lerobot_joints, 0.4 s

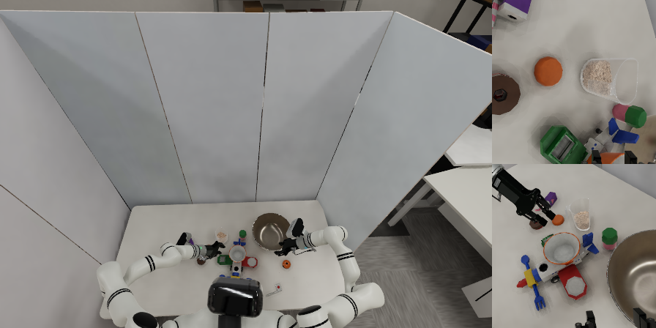R joints 22 77 -90 -83 -91 -85 -223, 354 -227 196, 18 54 -82, 84 -52 -16, 49. L joints -40 -81 141 88 107 31 -270, 390 60 114, 33 -56 -76, 56 -53 64, 32. Camera -84 -34 1295, 66 -4 -75, -4 -100 1
{"right_j1.pos": 21.5, "right_j2.pos": 77.3, "right_j3.pos": -89.7, "right_j4.pos": -83.4, "right_j5.pos": -91.3, "right_j6.pos": -84.6, "right_j7.pos": -222.7, "right_grip.pos": 83, "left_j1.pos": -40.2, "left_j2.pos": -81.5, "left_j3.pos": 141.4, "left_j4.pos": 87.8, "left_j5.pos": 107.2, "left_j6.pos": 30.8, "left_j7.pos": -270.0, "left_grip.pos": 54}

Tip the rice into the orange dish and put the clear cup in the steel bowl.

{"right_j1.pos": 21.5, "right_j2.pos": 77.3, "right_j3.pos": -89.7, "right_j4.pos": -83.4, "right_j5.pos": -91.3, "right_j6.pos": -84.6, "right_j7.pos": -222.7, "right_grip.pos": 83, "left_j1.pos": -31.4, "left_j2.pos": -85.3, "left_j3.pos": 134.8, "left_j4.pos": 85.3, "left_j5.pos": 106.2, "left_j6.pos": 29.6, "left_j7.pos": -280.6, "left_grip.pos": 55}
